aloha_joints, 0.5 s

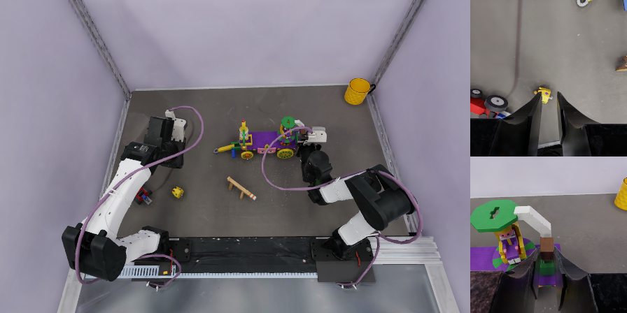R joints 26 90 20 72 27 0, 380 -203 142, 100 -1 2, -1 -100 -2, 16. L joints -15 66 60 -49 -1 -1, 269 237 170, 55 -13 -83, -24 -97 0, 17. Camera -162 12 954, 49 4 -87, 0 -100 -4
[-0.269, 1.155, 1.049, -0.857, -0.017, -0.017, 0.19, 0.462, 1.571, 0.351, 1.256, 0.475, 0.007, 0.18]

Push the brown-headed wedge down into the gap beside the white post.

[-0.269, 1.155, 1.049, -0.857, -0.017, -0.017, 0.19, 0.459, 1.573, 0.353, 1.215, 0.473, 0.006, 0.00]
